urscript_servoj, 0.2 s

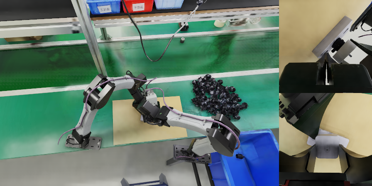R joints 63 85 49 -28 24 39, 183 -56 62, 55 17 -82, 32 -95 1, 52. L joints -38 127 85 -50 48 -14, 200 -16 33, -48 -57 -66, -19 -67 72, 0. Camera -149 -7 947, 47 3 -88, 10 -100 2
servoj([1.1032, 1.4854, 0.8564, -0.4942, 0.4246, 0.6814]) # right
rq_move(102) # right
servoj([-0.6676, 2.2143, 1.4803, -0.8718, 0.8443, -0.2452]) # left
rq_move(255) # left

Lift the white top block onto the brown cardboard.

servoj([1.1032, 1.4405, 0.9370, -0.6213, 0.4256, 0.6829]) # right
rq_move(222) # right
servoj([-0.6678, 2.2204, 1.4727, -0.8554, 0.7891, -0.2355]) # left
